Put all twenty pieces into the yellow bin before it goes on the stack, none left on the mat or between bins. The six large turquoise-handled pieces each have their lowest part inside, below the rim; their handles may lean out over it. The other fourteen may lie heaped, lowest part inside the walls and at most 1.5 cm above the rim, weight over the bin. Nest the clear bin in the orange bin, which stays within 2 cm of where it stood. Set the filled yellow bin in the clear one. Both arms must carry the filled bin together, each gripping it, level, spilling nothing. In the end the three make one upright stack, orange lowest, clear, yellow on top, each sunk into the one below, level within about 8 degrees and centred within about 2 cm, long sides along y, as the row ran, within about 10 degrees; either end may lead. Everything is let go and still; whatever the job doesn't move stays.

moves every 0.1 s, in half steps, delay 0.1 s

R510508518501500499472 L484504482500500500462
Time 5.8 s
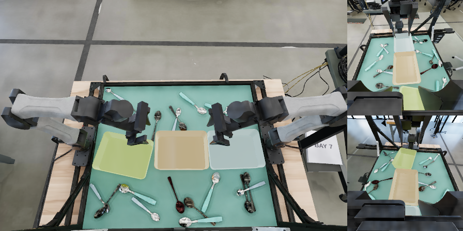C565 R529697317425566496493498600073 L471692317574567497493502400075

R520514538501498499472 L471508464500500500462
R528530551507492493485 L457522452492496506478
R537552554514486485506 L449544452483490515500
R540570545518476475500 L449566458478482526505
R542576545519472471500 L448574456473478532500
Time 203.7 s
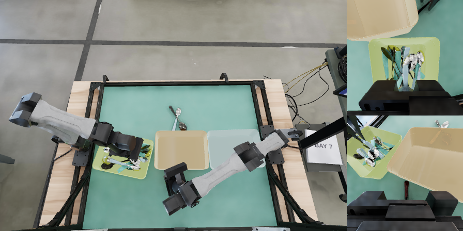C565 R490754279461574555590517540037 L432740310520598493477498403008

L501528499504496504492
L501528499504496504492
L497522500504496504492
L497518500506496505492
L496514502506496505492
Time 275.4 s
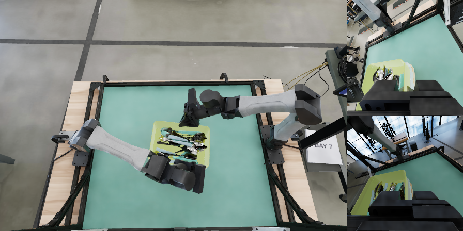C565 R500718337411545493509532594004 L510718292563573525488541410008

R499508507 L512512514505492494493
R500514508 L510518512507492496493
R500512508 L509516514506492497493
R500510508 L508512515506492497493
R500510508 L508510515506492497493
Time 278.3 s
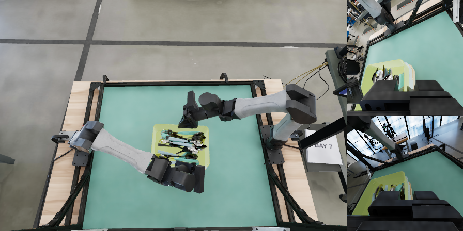C565 R499724337410543492507532594005 L512726293565570529494543410007

R506526508497502494496 L498512511
R507526507498502493496 L496510510
R507526507498502493496 L496508510
R507526507498504493496 L496508510
R507526507498504493496 L496506510
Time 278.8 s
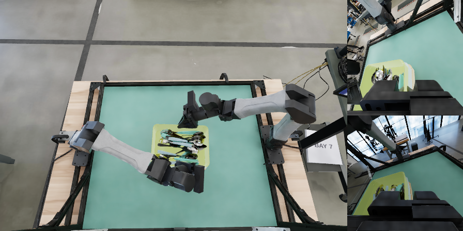C565 R498724337410542492507532594005 L512727293566569530495543410007

R507526507498504493496 L496508510
R507526507498504493496 L497506509
R507524507498504493495 L497506509
R507524507498504493495 L496506507
R507524507498504493495 L496506507
R507524507498504493526 L497506509497500503524
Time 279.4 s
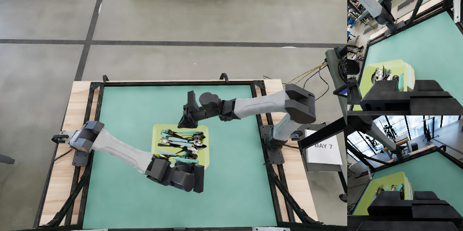C565 R498724337410542492506532594005 L512727293566570529494542410007

R507524507498504493526 L496506507499500504524
R507524507498502493522 L496506507500500503521
R507514504 L497506492
R504504504 L495506490
L495506490
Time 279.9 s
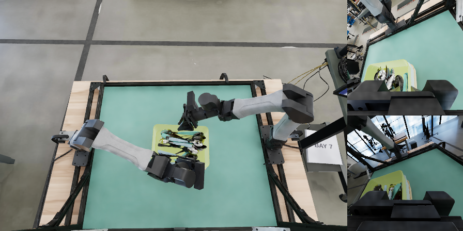C565 R499727338411544492509534594031 L512727296565570529495542409031

L495506490
L497506492
L497504492
L497504492
R510462512 L491472478
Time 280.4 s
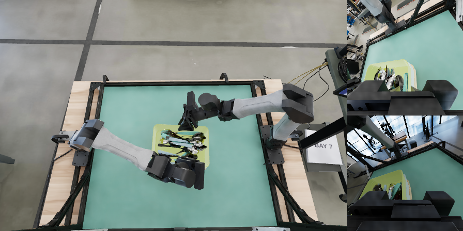C565 R499727338411545492509534594031 L512727296565570529495542409031

R519426523 L483438465
R522392538503500508500 L476414450
R514358546508498521500 L485396437494500486500
R513366551508498524500 L488396437491498480500
R516388548508498521500 L484404447491496480500
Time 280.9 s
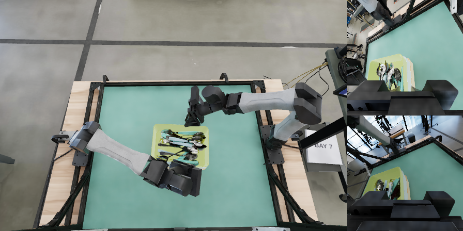C565 R508720344415551492513535593032 L504721289559575531488545412031

R518406542508498518500 L482404455489496479500
R523416528505494515500 L482402455488496478500
R510426512505492515500 L495410465488496478500
R494430503506492517500 L506422473488496478500
R486440495506492517500 L514434485488496481500
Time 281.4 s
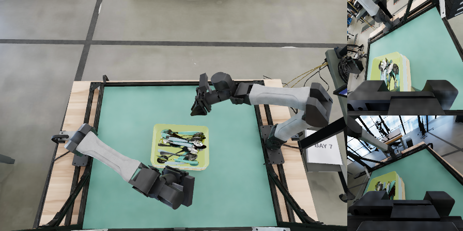C565 R514714351414550494514535593032 L499715284560574531489545412031

R487446493505494515500 L512442490491496483500
R489448495505494515500 L514442488491498483500
R489448495505494515500 L514442488490498482500
R489452498505496513500 L511450488491498486500
R490466499503498508500 L508464491494500489500
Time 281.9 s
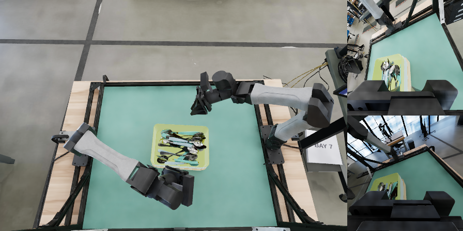C565 R513709351412546493510534593032 L500710283563572530493543410031

R493484499 L504482493497500494500
hold
R499504499 L500508497
R500504500 L501508499
R500504500 L500508500
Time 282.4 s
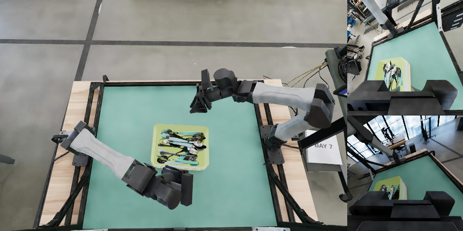C565 R512707351411544493509533594032 L500707282565570529495542409031

R500504500 L500508500
R500504500 L500508500
R500504500 L500508500
L500506500
L500506500
L500506500
L500506500
L500506500
L500506500
L500506500
L500506500
L500506500
L500506500
L500506500
L500506500
L500506500
L500506500
L500506500
L500506500
L500506500
L500504500
hold
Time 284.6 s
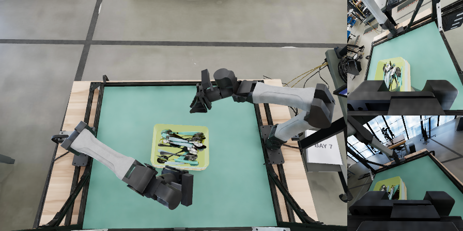C565 R512707351411544493510533594032 L500707282565570529495542410031

done
